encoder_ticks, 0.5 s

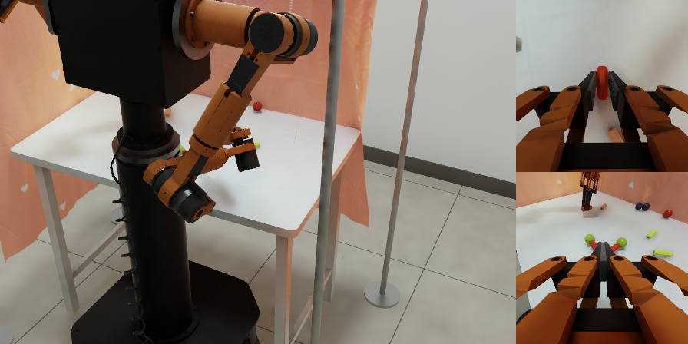R joints 68 -114 -85 -98 41 57 -89, 292 24 103, 52 67 -53, 79 -61 0, 0. L joints -122 -82 133 -72 -38 110 146, 422 313 46, -38 4 -93, 9 100 0, 17. Camera -1054 -867 1056, 74 39 -55, 47 -88 0
2826,756,1078,928,2518,2693,1041,0,662,1110,3566,1233,1611,3302,3708,17

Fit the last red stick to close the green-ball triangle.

2826,756,1078,928,2518,2693,1041,0,637,1123,3574,1200,1573,3335,3680,12
